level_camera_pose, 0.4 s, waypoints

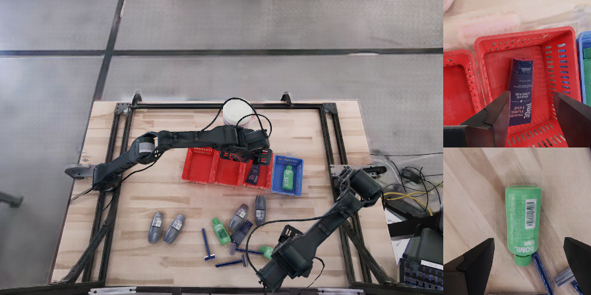R 177 974 37, 0 100 1, -50 1 -87, 56. L 103 950 379, 39 92 10, 89 -34 -30, 33. Camera 1050, -1 91 41, 100 1 0
R544743259500600501450501413056 L526737345539592510589466470033

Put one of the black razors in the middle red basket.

R544744259500600501450501413057 L523729346540591510589465470033
